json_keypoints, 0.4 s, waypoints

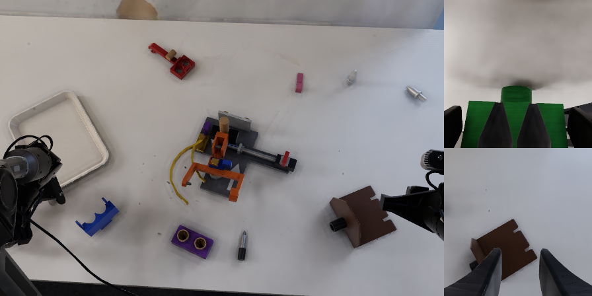R 227 -314 243, 58 -7 -81, -11 -99 1, 30. L 190 480 36, -37 59 -71, -84 -54 -1, 87. Camera -1 -14 873, 43 4 -90, 6 -100 -2
{"right": {"points": [157.5, -305.8, 340.7, 229.6, -289.7, 242.9, 224.4, -339.3, 243.6]}, "left": {"points": [234.6, 408.7, 122.0, 144.9, 451.2, 35.8, 235.3, 508.9, 36.9]}}

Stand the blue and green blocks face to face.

{"right": {"points": [153.8, -306.8, 342.9, 228.4, -290.7, 247.0, 223.2, -340.3, 247.6]}, "left": {"points": [249.6, 362.2, 162.4, 166.1, 408.4, 72.0, 263.1, 454.0, 69.4]}}
